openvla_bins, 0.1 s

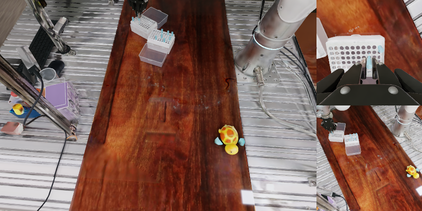R -99 -456 902, 1 45 89, -78 -55 28, 9. Camera 691, 0 -45 -89

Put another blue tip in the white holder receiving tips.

128 129 130 128 128 128 0
